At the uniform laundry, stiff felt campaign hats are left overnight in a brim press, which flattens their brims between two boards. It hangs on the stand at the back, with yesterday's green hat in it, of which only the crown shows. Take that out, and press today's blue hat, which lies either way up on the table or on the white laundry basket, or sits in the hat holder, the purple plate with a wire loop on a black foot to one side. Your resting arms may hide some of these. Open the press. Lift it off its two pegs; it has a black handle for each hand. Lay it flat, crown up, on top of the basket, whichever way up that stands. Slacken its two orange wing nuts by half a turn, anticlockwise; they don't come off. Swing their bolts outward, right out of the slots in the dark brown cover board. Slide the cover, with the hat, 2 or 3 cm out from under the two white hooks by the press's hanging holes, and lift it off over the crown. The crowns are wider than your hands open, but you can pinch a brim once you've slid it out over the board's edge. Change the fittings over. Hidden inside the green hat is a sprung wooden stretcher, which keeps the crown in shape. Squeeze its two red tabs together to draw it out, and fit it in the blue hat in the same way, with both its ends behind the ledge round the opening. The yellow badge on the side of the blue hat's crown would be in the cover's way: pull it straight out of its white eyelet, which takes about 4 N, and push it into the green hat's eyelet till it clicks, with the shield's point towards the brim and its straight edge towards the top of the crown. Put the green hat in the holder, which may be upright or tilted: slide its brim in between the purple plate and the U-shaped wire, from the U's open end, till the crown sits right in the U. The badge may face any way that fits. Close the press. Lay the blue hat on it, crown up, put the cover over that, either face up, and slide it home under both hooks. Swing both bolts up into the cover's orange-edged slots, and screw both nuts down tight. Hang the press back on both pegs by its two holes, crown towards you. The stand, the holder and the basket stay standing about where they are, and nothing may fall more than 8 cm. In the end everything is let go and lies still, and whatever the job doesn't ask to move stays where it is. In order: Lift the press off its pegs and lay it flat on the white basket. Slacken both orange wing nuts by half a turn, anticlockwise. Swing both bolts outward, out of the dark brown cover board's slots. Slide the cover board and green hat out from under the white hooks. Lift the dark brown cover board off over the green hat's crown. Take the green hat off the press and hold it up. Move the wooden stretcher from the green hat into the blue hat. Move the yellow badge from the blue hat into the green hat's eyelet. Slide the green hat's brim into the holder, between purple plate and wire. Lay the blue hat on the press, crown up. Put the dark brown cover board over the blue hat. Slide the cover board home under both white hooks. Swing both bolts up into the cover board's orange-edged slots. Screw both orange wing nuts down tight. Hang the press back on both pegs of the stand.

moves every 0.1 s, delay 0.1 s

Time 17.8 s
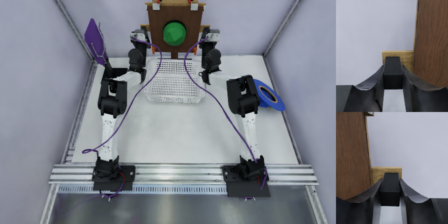C562 R544638447505453588600501495024 L462639451506453588600502495024

R498494497 L496498499
R497496498 L496499499
R498498498 L496500500
R498498498 L496500500
R498498498 L497500500
R496498497501499498490 L494502497501498498490
R494499495 L492504494501498497490
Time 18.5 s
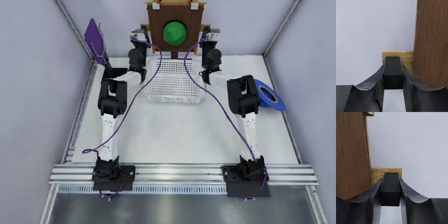C562 R544637447504452588600500495024 L462638451506453588600502494024

R494498490 L491504489501498497490
R493499486 L491504484502498498490
R493501483501499499490 L491504481
R493502481 L491503480
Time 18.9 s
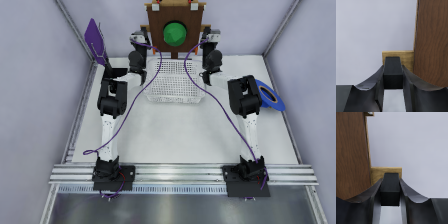C562 R544636444503451587600498495024 L462639448505451587600500495024

R493501480 L491501480
R494497480499500500490 L492497479499498500490
R494490481495500500490 L493489480496498501490
R493487483491500500490 L493486482491497501490
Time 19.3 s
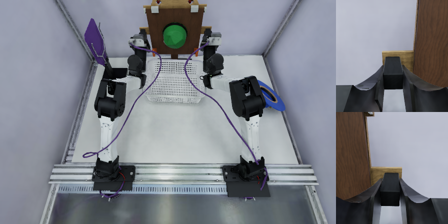C562 R544633437503449586600498496024 L462636442504450586600499495024

R494493480482500500490 L493492478483497502490
R494504478474500500490 L492503475475497502490
R493519476467500500490 L492520471468497502490
R493532478463500500490 L492533472464497503490
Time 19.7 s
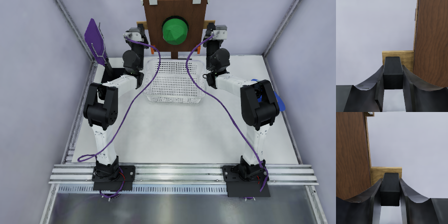C562 R544618427502452588600498496024 L462621431504453588600499495024

R494545480461500499490 L493546474461497503490
R495555481459501499490 L494557476459497503490
R496562481458501499490 L495564476458498503490
R496564480458501498490 L495567475458498502490
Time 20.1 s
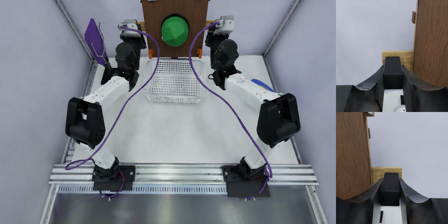C562 R543612416501471596600499498024 L462614419503472596600500496024

R496564479459501498490 L495569474459498502490
R497561479460501498490 L495567473460498502490
R498557480461502498490 L496563474462498501490
R500553479463502498490 L496557475464498502490
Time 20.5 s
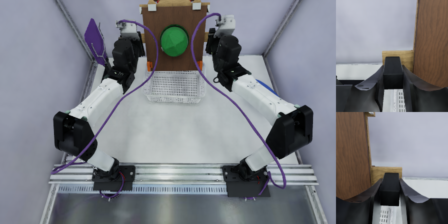C562 R542619408499498600600499501024 L461622409502500600600499498024

R502550479465503498490 L498553477466499502490
R503550479466503499490 L499551477467499502490
R503551481466503499490 L499554479467499502490
R502554483466502499490 L499555480467499502490
